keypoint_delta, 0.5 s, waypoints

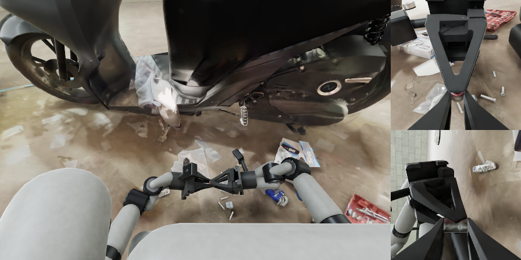R 65 592 324, -96 27 4, 27 95 16, 24. L 49 597 324, 97 25 4, 0 17 -99, 12. Base. Camera 752, 0 72 70, 100 0 0

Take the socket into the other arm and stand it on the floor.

R500500501495482496505516502 L499500500500498505500500495 B500500500
